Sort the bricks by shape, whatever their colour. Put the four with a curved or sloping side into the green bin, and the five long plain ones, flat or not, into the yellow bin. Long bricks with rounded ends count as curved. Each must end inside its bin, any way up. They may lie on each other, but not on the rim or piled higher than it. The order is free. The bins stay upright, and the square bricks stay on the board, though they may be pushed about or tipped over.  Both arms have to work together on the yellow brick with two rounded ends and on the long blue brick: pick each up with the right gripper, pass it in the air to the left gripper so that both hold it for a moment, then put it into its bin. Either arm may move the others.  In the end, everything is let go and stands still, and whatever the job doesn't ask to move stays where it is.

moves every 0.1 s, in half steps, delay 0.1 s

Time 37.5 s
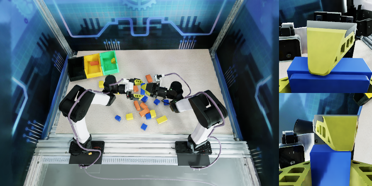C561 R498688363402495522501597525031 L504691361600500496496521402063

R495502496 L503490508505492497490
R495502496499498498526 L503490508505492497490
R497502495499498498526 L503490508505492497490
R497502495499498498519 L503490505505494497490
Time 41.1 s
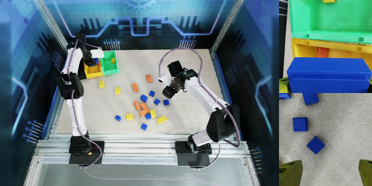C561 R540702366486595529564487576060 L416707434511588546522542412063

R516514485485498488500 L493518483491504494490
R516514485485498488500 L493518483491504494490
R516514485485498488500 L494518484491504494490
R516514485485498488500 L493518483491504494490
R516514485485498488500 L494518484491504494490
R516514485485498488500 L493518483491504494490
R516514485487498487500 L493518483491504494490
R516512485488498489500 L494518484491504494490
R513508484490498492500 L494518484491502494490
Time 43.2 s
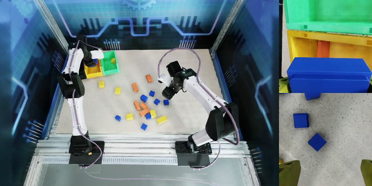C561 R538704362489597523566490575069 L410716437501591543522541412063

R470564364452566493513 L497616531492498503490
R475568365458570487518 L504572524
R480572369463570484512 L503534519501502494490
R491572393473554484506 L503510512501502494514
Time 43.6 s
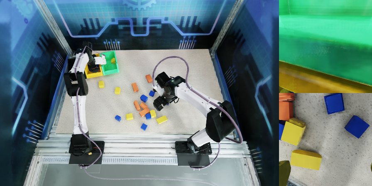C561 R530714345494600507582501557092 L410732440497593538522537410063

R501568418481540486500 L504504507501502494510
R506552451489526491500 L505512497497502495508
R506540472494518494500 L505518489494502494500
R504526485497512495500 L506482477494502494500
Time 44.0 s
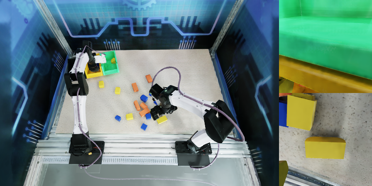C561 R530721335499600500589501545092 L409730442497591541522540411073

R506520487497508495500 L509448463493502493500
R509518484496506493500 L512404449493500493500
R509518482494504494500 L515360435496500493500
R511518481493502493500 L530348418494502494500
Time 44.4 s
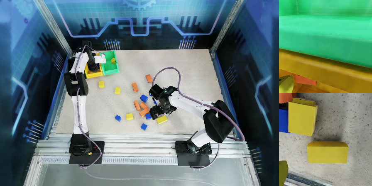C561 R529721336497600502590502543092 L410725438497593538523537410073

R511516481493502493500 L546358402493502493500
R511516481493502493500 L584400384489522495500
R511516481493502493500 L613444374486540497500
R511516481493502493500 L629484362478562503492
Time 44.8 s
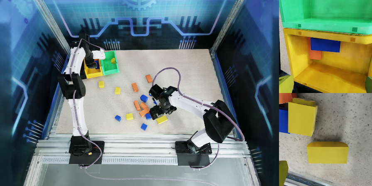C561 R529721336497600502590502543092 L419706425499593538517537409073

R511516481493502493500 L631498361474576505492
R511516481493502493500 L626506361474582508492
R511514483494502494500 L624508358471586507500
R508508487497502495500 L623508356471588507494
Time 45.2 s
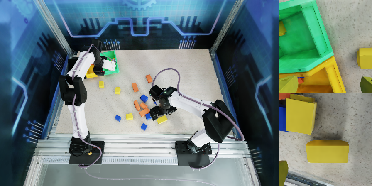C561 R529723335499600500590501543092 L440708408503596526480527406062

R506504494 L622508354472588509500
R504502495 L618508352471588510494
R505502497 L613508353470588513500
R505502497 L609516353468588514494
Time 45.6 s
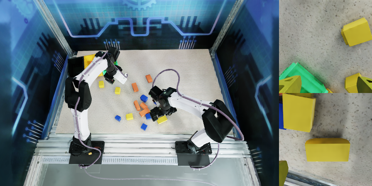C561 R530723334499600500591501542092 L462711391505599516439516422055

R505502497 L602524350468586517500
R505502497 L594536352471574517494
R505502497 L587548356473564518500
R505502497 L558564378475540517500
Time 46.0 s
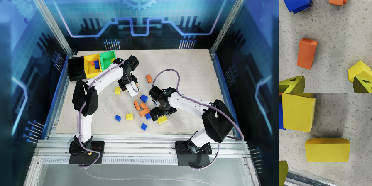C561 R530723334499600499591501542092 L484713373505600508412508453047

R503500498 L534574403477522513500
L504572437481508510500
L487562463484500508500
L485540477487498506500
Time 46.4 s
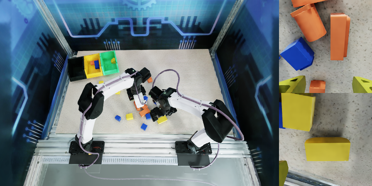C561 R530723334500600499591501542092 L491721363502600504407503463047

L483528478487498506500
L480524477487498506500
L476526475486498507500
L477526472483498507500
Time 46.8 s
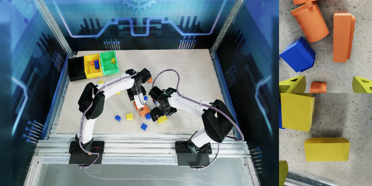C561 R530723334500600500591500542092 L492721364503600506408505462047

L476524471483498507500
L476524471483498507500
L476524471484498508500
L476524471484498508500
L476524471484498508500
L474524472483498507500
L474524472483498507500
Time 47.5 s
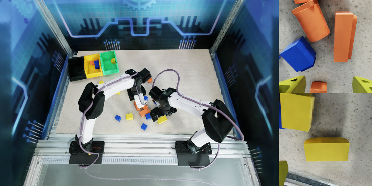C561 R530723334500600499591500542092 L492721365503600506408505462047

L476524471483500507500
L476524468484500508500
L477524469484500508500
L476524471484500508500
L474524472483498507500
L474524472483498507500
L476524471483500507500
L476524468484500508500
L475524469484500508500
L475524469482500509500
L474522472483498507500
L476522471483498507500
L476522471483500507500
R492512503502500503500 L475546473480498506500
R483524504504500507500 L472568480479496504500
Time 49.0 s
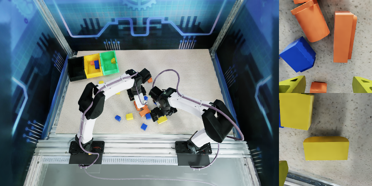C561 R530724334501600499591500542092 L492722365503600506408505462047

R481552503506500508500 L468592473474496505500
R481574503506498508500 L463602467472498504500
R487574502504500507500 L465580466473498503500
R487558506504500507500 L472556466477498501500
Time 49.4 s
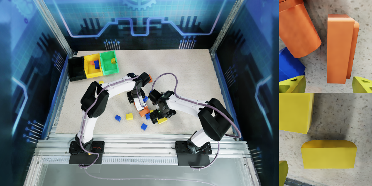C561 R530732332502600498590499543092 L489734364499600502408500460047

R487536509506500508500 L482532466478500500461
R488526508506500508500 L482524466478500500461
R492518506504500507460 L481522464477500501480
R493514504503500505460 L480522463477500501488
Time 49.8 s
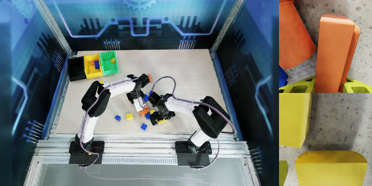C561 R530736332501600499590500543074 L489735364500600503408501460021

R495512503503500505473 L480522463477500501488
R495510503502500503484 L480522463477500501488
R495512503502500503484 L480492463478500500490
R495512503502500503484 L480460463478500500490
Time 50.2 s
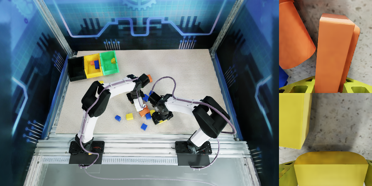C561 R530736332501600499590500543063 L489735364500600502408501460021

R495484503 L477418465480494499490
R493458504503500505490 L477376469483488497490
R495422503504498507490 L468354485488456493490
R497390502504498507490 L454348492491426489490
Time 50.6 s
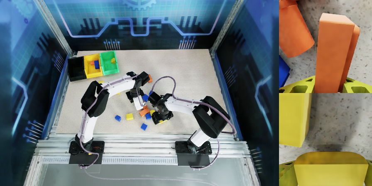C561 R529733332501600499590500543064 L489725364500600500411500455021

R511364517511482509490 L439376495488398489490
R529356529516468509490 L432404495485384488490
R550376558521454506490 L434432498484378487490
R562398583526446502490 L441442505485376484490
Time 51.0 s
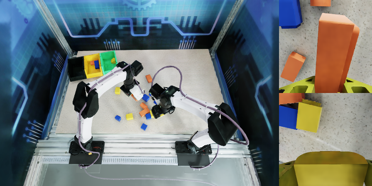C561 R530712339493599508586502550064 L480712369504600502444504417020

R562436608529440497490 L445448515488374479490
R554460620532434493490 L447454521492374477490
R539478606526442492490 L447458525492374474490
R526490590522452493490 L450466526494374473490
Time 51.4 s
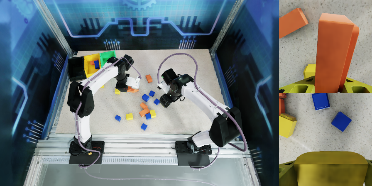C561 R540704354493599515573494568064 L471708376508600505502505400020

R512490569521466498490 L449472529493374471490
R504486557518476502490 L451474530492376469490
R498484547517484503490 L453474534493376468490
R493486540515490504490 L453474534495376467490
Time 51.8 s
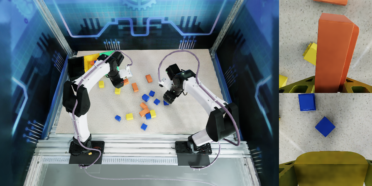C561 R543705359494598516564491576064 L461708383511599509560501420020

R492488534513492506490 L453476534495378467490
R492488532513494506490 L452476536496378464490
R492488532514496507490 L453476541497378463490
R492488532514496507490 L453480541497378463490
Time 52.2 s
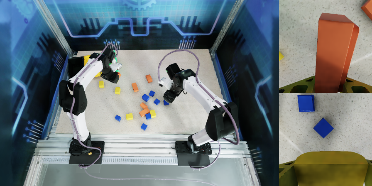C561 R543705359494598516563491577064 L452708390513598515595492469020

R492488532514496507490 L454484543496378462490
R494488530513496506490 L453488545495380460490
R494488530513498506490 L452488546495380460490
R494488530513498506490 L449488550497380459490
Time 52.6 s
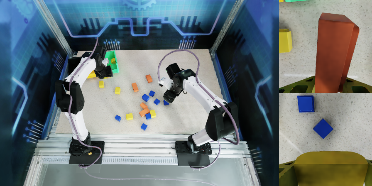C561 R543705359494598517563491577064 L443707397514596523594480527020

R494488530513498506490 L452490554497382456490
R494488530513498506490 L451490556499382455490
R494488530513498506490 L450490559500382452490
R494488528512498507490 L450486562502382453490
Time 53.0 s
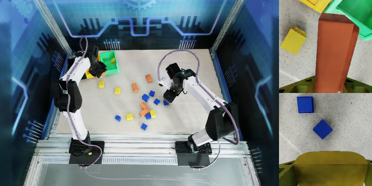C561 R543704361493598519563490577064 L434708404513595530559469574020

R494490521511498505490 L446484567503384450490
R495494511505498504490 L440484569505384449490
R496496505 L435486572503404455490
R497496502 L433488569505422461490
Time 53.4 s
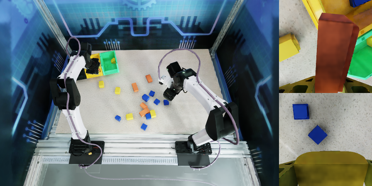C561 R543704363492597522563488577064 L423708412511592537504462593020

R497496502 L451488556505450471490
R497498502 L468490535503472479490
R497496502 L489488519502488484490
R497498502 L500490507502496489490
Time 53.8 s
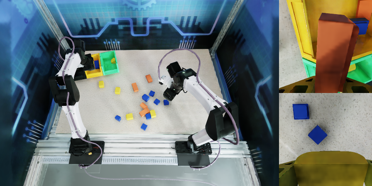C561 R543704363492597522563488577064 L416707420510590542481461590020

R497496502 L503492501501498490490
R497496502 L502496499499498491490
R497498502 L502496499499500491490
R497498502 L502496499500500493490
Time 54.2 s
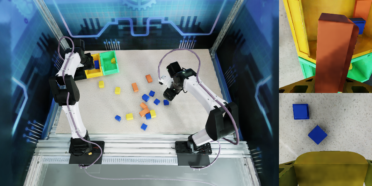C561 R543704363492597522563488577064 L416707421511590542479461590020

R497498502 L502494499500500493490
R497496502 L501496497500500493490
R497496502 L501496497500500493490
R497498502 L502496499500502493490
R497498502 L501496497500502493490
R498498504 L501496497500502493490
R497498502 L501496497500502493490
R497498502 L501496497500500493490
R498498501 L501496497500500493490
R498498501 L499496498
L499496498
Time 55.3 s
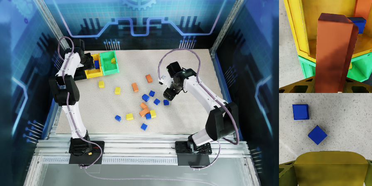C561 R543704363492597522563488577064 L416707421512590542479461590020

L499496498
L499496498
L499496498
L499496498
hold
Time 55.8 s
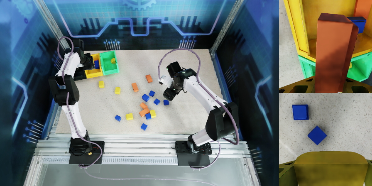C561 R543704363492597522563488577064 L416707420513590542478461590020

L502496499
L502496499
hold
hold
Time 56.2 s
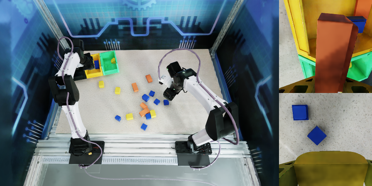C561 R543704363492597522563487577064 L416707420514590542478461590020

R486494500503502505490 L501498519
R473490499504504509490 L501500538501502502490
R446482498512516543490 L497536557504502502490
R423474496519530576490 L495578558503504501490
R405468491519534605490 L495604547
